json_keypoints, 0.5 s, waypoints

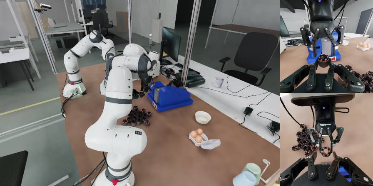R 445 -30 155, -26 7 -96, 31 95 -2, 68. L 430 -22 132, 91 -30 -29, -32 -95 0, 43. Camera -126 -927 853, 43 71 -55, 86 -52 0
{"right": {"points": [475.9, -38.4, 270.1, 431.0, -72.2, 155.3, 458.1, 11.4, 153.8]}, "left": {"points": [321.2, 14.2, 166.8, 419.8, -52.4, 131.6, 440.1, 7.7, 131.8]}}

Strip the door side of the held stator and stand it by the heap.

{"right": {"points": [472.7, -39.0, 269.7, 425.5, -69.9, 155.0, 453.3, 13.4, 154.8]}, "left": {"points": [321.2, 13.1, 166.2, 426.4, -34.1, 131.1, 433.8, -12.0, 131.2]}}
